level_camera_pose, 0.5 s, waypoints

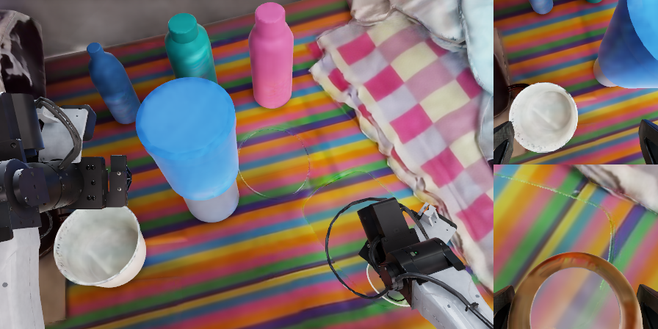R 232 789 218, 33 89 31, 75 -5 -66, 96. L -265 552 286, 2 86 51, 100 -1 -3, 98. Camera 880, -6 88 47, 100 7 0
R558697305533589531575495434096 L434638321502586551600499497098

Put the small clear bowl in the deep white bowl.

R547695309509599509575500433091 L445645317516581556598483497098
